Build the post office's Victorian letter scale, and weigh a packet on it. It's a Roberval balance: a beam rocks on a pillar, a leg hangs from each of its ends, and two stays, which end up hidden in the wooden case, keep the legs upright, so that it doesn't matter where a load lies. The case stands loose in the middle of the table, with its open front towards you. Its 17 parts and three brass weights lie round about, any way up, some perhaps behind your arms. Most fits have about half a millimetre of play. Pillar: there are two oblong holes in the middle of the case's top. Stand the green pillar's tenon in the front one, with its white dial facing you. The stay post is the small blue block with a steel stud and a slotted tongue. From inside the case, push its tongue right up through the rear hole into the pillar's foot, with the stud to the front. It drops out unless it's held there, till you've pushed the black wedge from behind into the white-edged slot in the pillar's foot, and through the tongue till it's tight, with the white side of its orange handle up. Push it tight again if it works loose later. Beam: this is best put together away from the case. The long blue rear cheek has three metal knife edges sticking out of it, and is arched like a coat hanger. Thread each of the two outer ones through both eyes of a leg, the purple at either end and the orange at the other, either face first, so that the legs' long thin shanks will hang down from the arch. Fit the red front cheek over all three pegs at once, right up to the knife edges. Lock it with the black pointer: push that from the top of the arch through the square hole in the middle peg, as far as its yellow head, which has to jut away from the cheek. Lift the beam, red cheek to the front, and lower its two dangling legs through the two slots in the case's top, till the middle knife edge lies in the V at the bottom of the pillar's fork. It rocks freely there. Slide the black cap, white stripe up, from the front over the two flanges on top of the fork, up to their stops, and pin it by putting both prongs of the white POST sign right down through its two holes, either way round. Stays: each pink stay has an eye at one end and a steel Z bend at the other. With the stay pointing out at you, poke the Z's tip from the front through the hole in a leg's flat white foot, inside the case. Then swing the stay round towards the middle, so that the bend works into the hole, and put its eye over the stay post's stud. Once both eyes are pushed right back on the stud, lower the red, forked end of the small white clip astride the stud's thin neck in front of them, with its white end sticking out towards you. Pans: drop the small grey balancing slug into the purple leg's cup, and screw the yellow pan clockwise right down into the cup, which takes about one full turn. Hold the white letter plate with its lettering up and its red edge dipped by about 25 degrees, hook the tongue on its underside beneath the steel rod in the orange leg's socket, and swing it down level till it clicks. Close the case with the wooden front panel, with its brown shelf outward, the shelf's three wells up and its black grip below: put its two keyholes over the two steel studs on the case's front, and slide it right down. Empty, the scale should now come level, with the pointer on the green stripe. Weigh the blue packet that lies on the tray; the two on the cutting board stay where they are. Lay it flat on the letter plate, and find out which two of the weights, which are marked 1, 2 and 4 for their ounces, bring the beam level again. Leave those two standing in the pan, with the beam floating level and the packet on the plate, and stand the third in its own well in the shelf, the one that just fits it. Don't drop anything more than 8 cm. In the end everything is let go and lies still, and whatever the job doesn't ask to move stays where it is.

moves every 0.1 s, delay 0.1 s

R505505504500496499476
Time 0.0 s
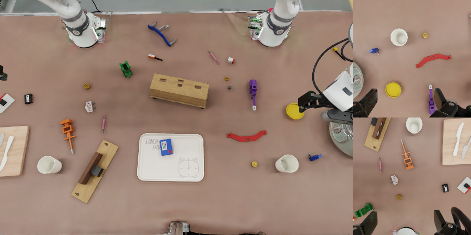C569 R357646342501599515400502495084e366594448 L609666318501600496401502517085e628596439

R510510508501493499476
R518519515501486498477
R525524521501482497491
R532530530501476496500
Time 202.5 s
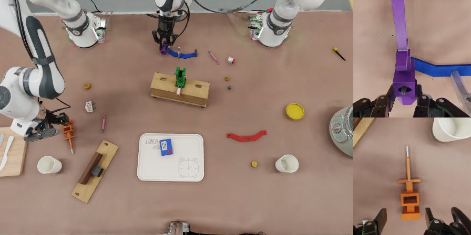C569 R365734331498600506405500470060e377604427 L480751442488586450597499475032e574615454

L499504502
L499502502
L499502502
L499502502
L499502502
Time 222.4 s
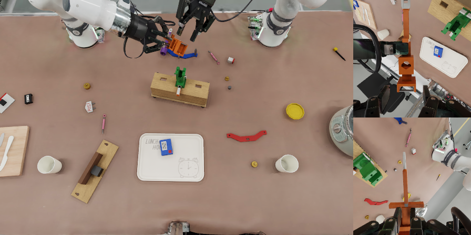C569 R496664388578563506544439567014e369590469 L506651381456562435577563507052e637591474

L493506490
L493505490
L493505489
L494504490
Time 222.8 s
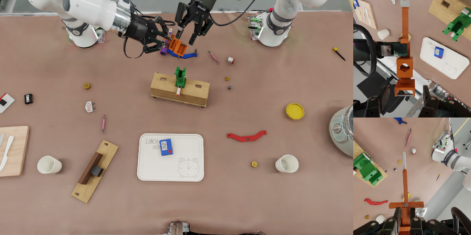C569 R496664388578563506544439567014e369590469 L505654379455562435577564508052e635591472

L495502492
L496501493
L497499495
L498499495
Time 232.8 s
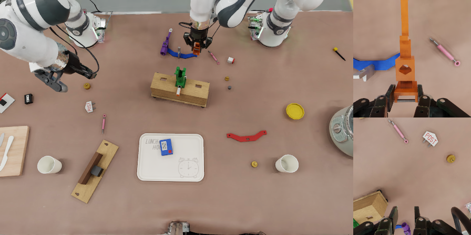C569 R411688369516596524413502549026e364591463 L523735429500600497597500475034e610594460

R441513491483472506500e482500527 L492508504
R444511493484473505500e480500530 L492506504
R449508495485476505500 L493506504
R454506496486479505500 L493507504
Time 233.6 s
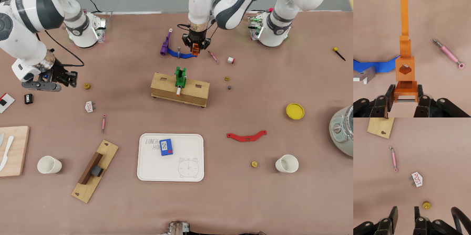C569 R390696363503600506400502506026e358591469 L522736430500600499597500476035e608594460

R480497501494495503500 L498502501
R483495501495497502500 L498502502
R486494501496499502500 L499502502
R486494501497499502500 L499502502
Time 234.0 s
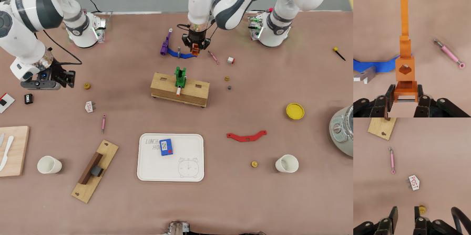C569 R388697363502600503400502501026e357591471 L521736430500600499597500476035e607594460

R486494501497500502500 L499502502
R486494501497500502500 L499502502
R487494501497500502500 L499502502
R487494501497500502500 L499502501
R487494501497500502500
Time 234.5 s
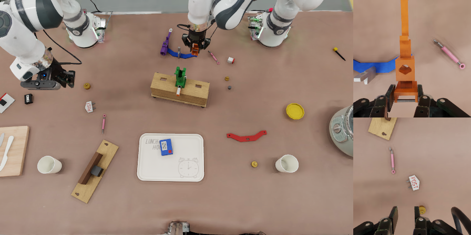C569 R387697363502600503400502500026e357591472 L521736430500600500597500476035e607595460

R489495502497500502500
R492496502
R496498502
hold
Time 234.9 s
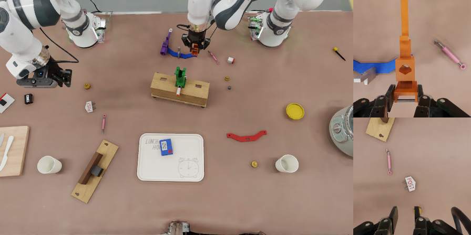C569 R385696364500600501400500499026e355591474 L521737430500600500597500476035e607595459

hold
hold
hold
hold
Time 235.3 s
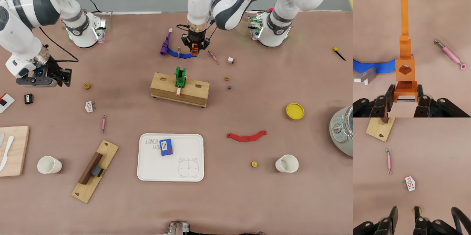C569 R384696364500600500400500499026e355591474 L521737430500600500597500476035e607595459

hold
hold
L500503500
L500506500
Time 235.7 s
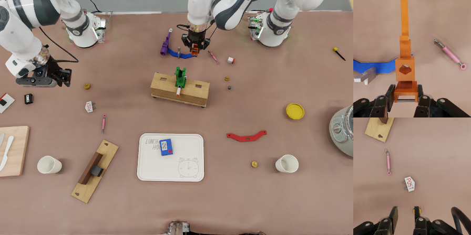C569 R384696364500600500400500500026e355591474 L521737430500600500597500476035e606595459

L500507500
L499508500
L498509500
L497507500
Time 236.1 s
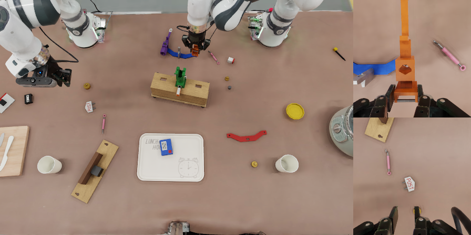C569 R384696364500600500400500500026e355591474 L522739431501600500597499476035e605595459

L497505499
L497503499
L497501499
L497501499
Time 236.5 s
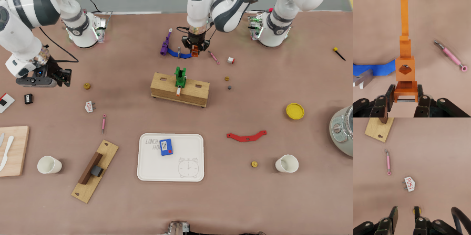C569 R384696364500600500400500500026e355591474 L521740431501600500597499476035e604596459

L498500499
L498500500
L498501500
L498501500
L498501500
L498501499
L498500499
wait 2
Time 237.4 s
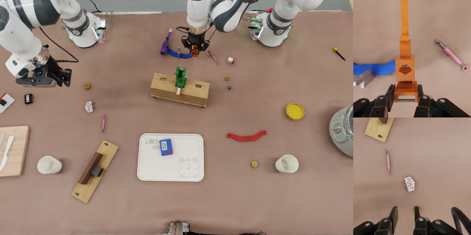C569 R384696364500600500400500500026e355591474 L521740430501600500597499476034e604596459

hold
hold
L500500500
hold
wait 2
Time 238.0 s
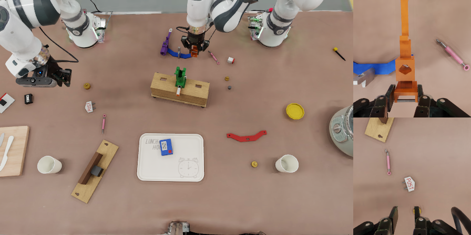C569 R384696364500600500400500500026e355591474 L521740430500600500597500476034e604596459

L502501501
L502501501
L502501501
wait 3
L501501501
L500502500
L500503500
L500504500
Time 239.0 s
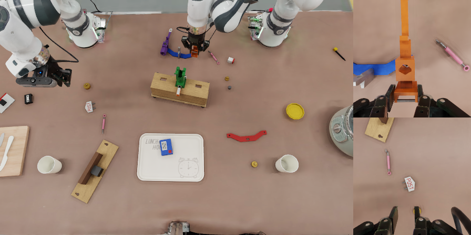C569 R384696364500600500400500500026e355591474 L521740430500600500597500476034e604596459

L500504500
L500504500
L500503500
L499502500
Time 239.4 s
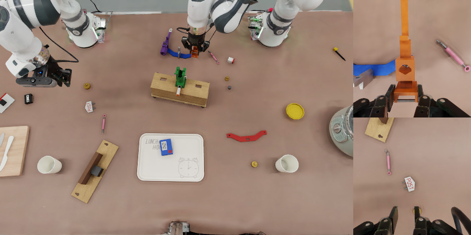C569 R384696364500600500400500500026e355591474 L521742430500600500597500476034e603596458

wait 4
L499504500
L499508500
L500512500
L500514500
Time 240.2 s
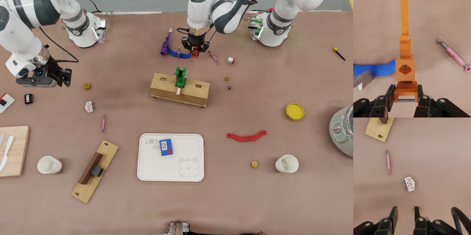C569 R384696364500600500400500500026e355591474 L521743430500600500597500476034e602597458

L500515500
L500514501
L500510501
L500508501
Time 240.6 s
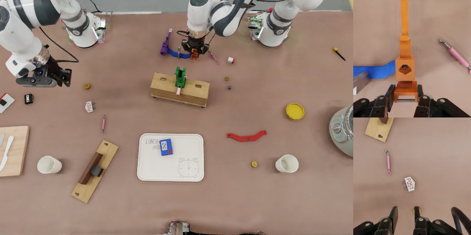C569 R384696364500600500400500500026e355591474 L521747430500600500597500476034e599598457

L499507500
L499507500
L499508500
L499509500
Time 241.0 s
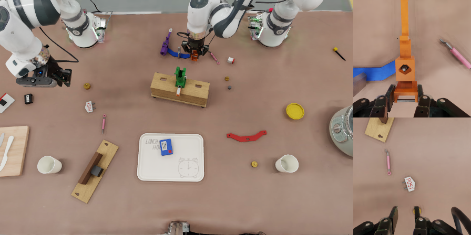C569 R384696364500600500400500500026e355591474 L521749430500600500597500476034e597599457

L499508501
L499505501
L499502500
hold
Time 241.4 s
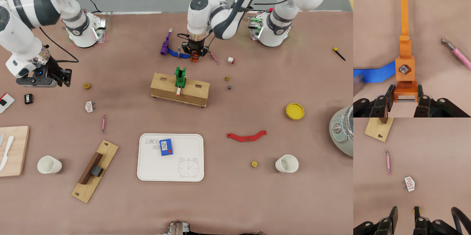C569 R384696364500600500400500500026e355591474 L521752431500600500597500476034e595600457

hold
hold
L499500500
L500500500
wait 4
L500500500500500500514
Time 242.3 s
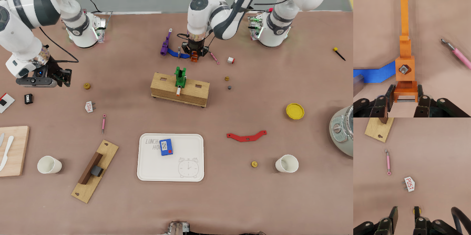C569 R384696364500600500400500500026e355591474 L521752431500600500597500476034e595600456

L500500500500500500510
L500499500500500500510
L500499500500500500506
hold
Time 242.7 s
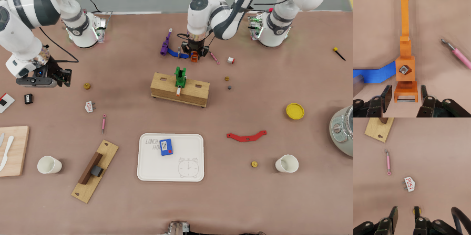C569 R384696364500600500400500500026e355591474 L521752431500600500597500476044e595600456

hold
hold
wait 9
L500494500500500500516
L500489500500500500516
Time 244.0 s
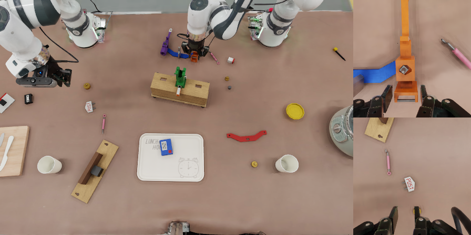C569 R384696364500600500400500500026e355591474 L521752431500600500597500476044e596600456

L501481500500500500516
L502475501
L505470498500499499500
L507467496500497499500
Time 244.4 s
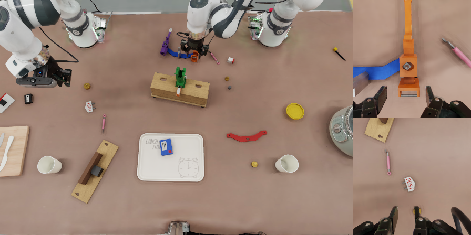C569 R384696364500600500400500500026e355591474 L520748430499600500597501476060e598598457

L515468484500492499500
L521470473500486499500
L531471458500478499500
L538472448500472499500
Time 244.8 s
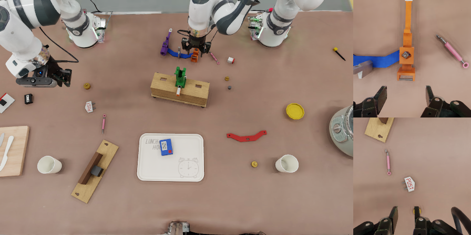C569 R384696364500600500400500500026e355591474 L522739425499600500599501483060e605596458

L544473442500468499500
L546473440500466499500
L547475440500466499500
L546477440500465498500
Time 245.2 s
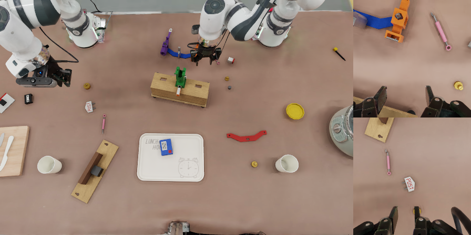C569 R384696364500600500400500500026e355591474 L533732406499600500599501514060e613594456

L544480439500465498500
L542483437500465498500
L541487435500465498500
L540491435500465498500
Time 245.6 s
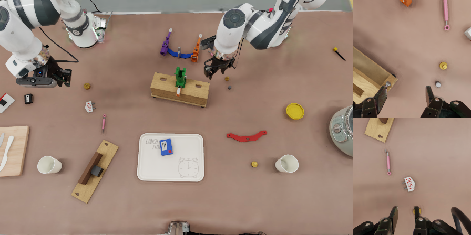C569 R384696364500600500400500500026e355591474 L547725384498600500586502551060e618593453

L539497434500465497500
L537503433501464497500
L535511432501464497500
L535516430501464497500
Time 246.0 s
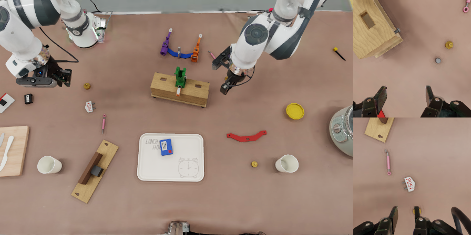C569 R384696364500600500400500500026e355591474 L558722367497600499566502575060e618594450

L535521429502464497500
L535523429502464497500
L533524431502466496500
L531524434502468496500
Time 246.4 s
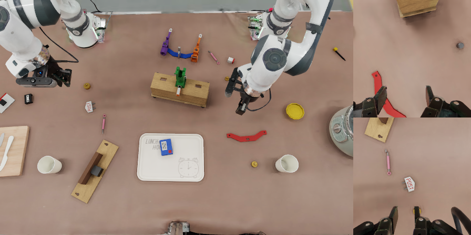C569 R384696364500600500400500500026e355591474 L570726347497600499536502593060e612598440

L527523440502471496500
L524522446501474497500
L520520454501478497500
L517517461501481497500
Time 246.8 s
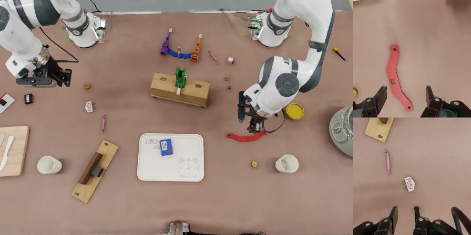C569 R384696364500600500400500500026e355591474 L579732330498600499509501600060e606604430

L513513470501485497500
L509510476501488498500
L505507484501491498500
L503505490501494498500
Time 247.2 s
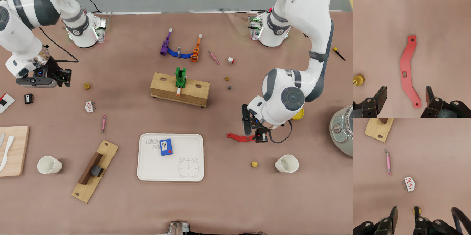C569 R384696364500600500400500500026e355591474 L583735322498600499496501600060e604609424

L501504494501496498500
L501503496501497498500
L501503497501497498500
L501504497501497498500
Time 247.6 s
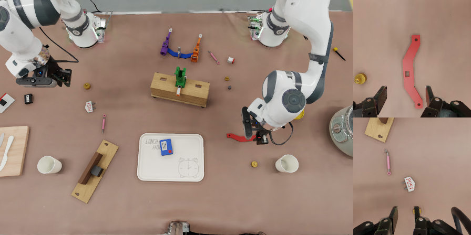C569 R384696364500600500400500500026e355591474 L583735321498600499494501600060e603610423

L501504497501497498500
L502504497501497498500
L502504497501497498500
L502504497501497498500
L502504497501497497500
L502504497501497497500
L501503497501498498500
L501503497
L501502497
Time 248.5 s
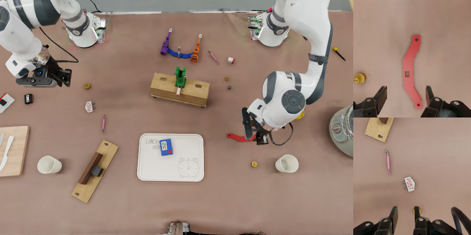C569 R384696364500600500400500500026e355591474 L583736321498600500493500600060e603610423

L501502498
L502502498
L502502498
L502502498
L502502498
L501502498
L501502498
L500502498
hold
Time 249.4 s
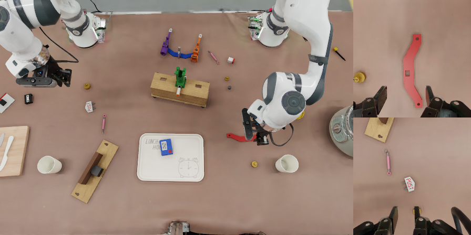C569 R384696364500600500400500500026e355591474 L583736320499600500492500600060e603610422

hold
hold
hold
L496508499500499499493
L491516499500499499493
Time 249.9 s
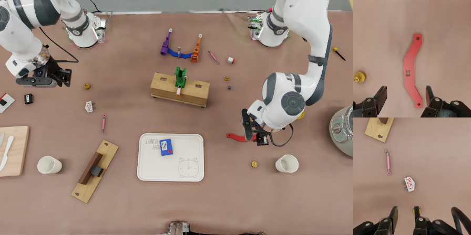C569 R384696364500600500400500500026e355591474 L583736320499600500492500600060e602611422

L486527498500500499493
L483536497
L483538495
L485536494
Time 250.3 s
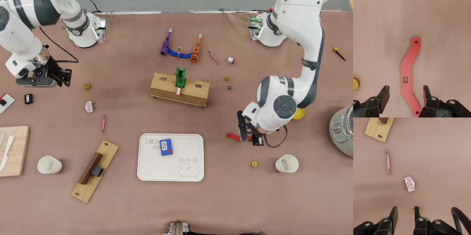C569 R384696364500600500400500500026e355591474 L580743321500600502491498600053e599614420

L490532494
L494528494
L497522494
L498518495
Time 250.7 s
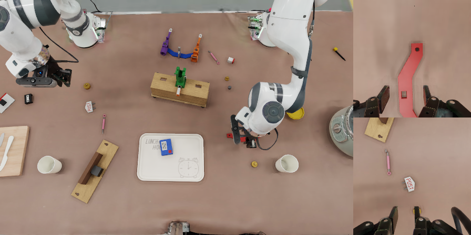C569 R384696364500600500400500500026e355591474 L577753321502600502492498600053e595620416

L499511495
L499505496
L498502496
L498500496
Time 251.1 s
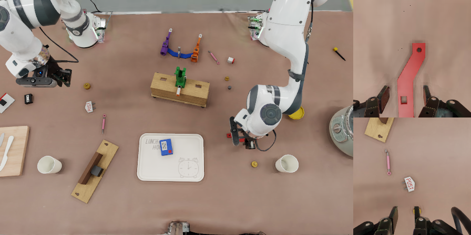C569 R384696364500600500400500500026e355591474 L578756320502600502491498600053e594622415

L497500497
L498500497
L498501497
L498501497
L498501498
L498501498
L498501498
L498501498
L498501497
L499500498
hold
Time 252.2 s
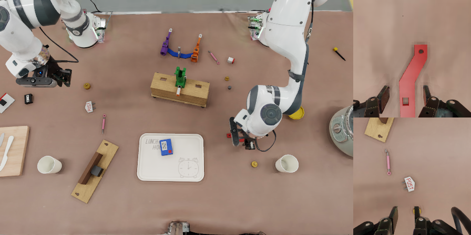C569 R384696364500600500400500500026e355591474 L577756320501600501491499600053e595622414

hold
hold
hold
hold
hold
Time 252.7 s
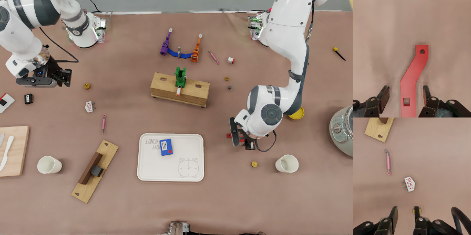C569 R384696364500600500400500500026e355591474 L577757319501600500491500600053e595622414

L500501502
L501504502500500500500
L501505502
L501507502
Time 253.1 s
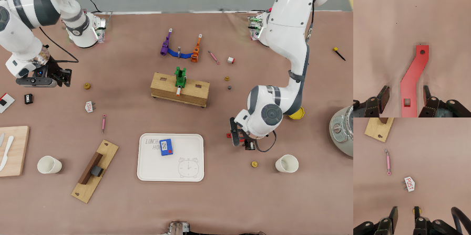C569 R384696364500600500400500500026e355591474 L577757319500600500491500600053e595622414

L501507502
L502506502
L502505502
L502504502
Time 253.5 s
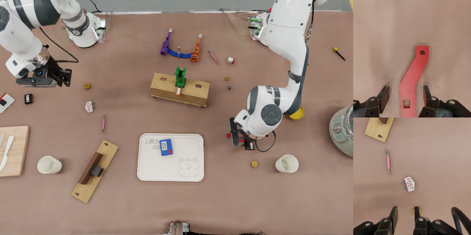C569 R384696364500600500400500500026e355591474 L577758319500600500491500600053e595622414

L501503501
L501503502
L501503502
L501503501
L501503501
L501502501
L501502501
L501502501
L501502501
L501502501
L501502501
L501502501
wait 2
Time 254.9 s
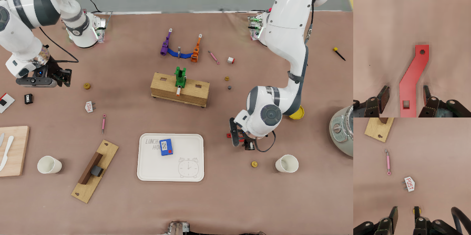C569 R384696364500600500400500500026e355591474 L577759319500600500491500600053e595623413

hold
hold
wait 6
L500499501500499500460
L500499501500499500460
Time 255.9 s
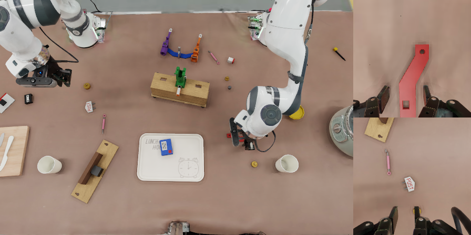C569 R384696364500600500400500500026e355591474 L577759319500600500491500600053e595623413

L500499500500500500460
L500497502500500500463
L501498503500500500475
L501498503500500500475
